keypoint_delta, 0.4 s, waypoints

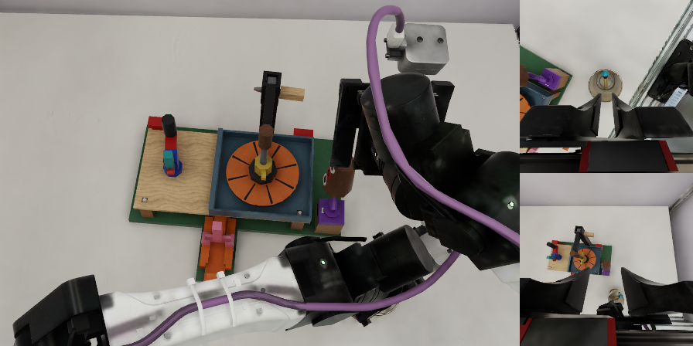R 156 544 332, -3 53 85, 100 3 1, 65. L 192 748 190, 55 78 28, 48 -1 -88, 22. Camera 863, 4 90 44, 100 -4 0

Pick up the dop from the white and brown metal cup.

R500500500495500500504500500 L519527508495502507498502499
